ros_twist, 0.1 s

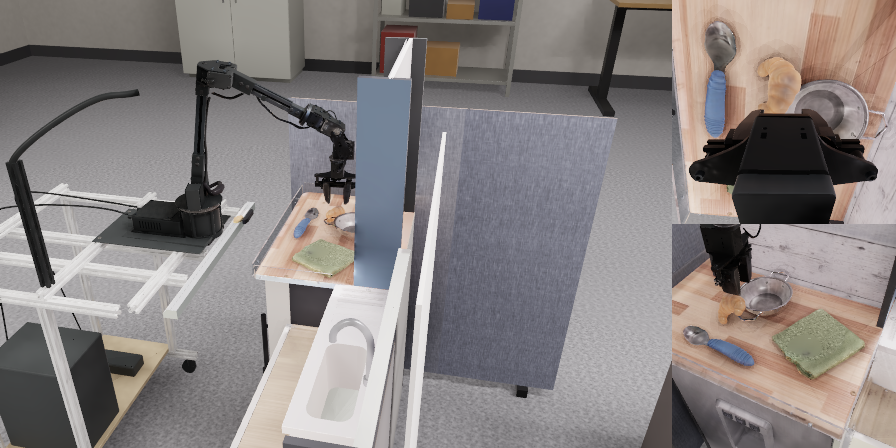R 299 77 80, 0 0 -100, 99 15 0, 34. Camera 567 -1086 660, -20 86 -48, 97 23 0

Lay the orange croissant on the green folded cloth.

twist: {linear: {x: -0.012, y: 0.056, z: 0.001}, angular: {x: -0.04, y: 0.01, z: 0.67}}
gripper: {position: 0.044}
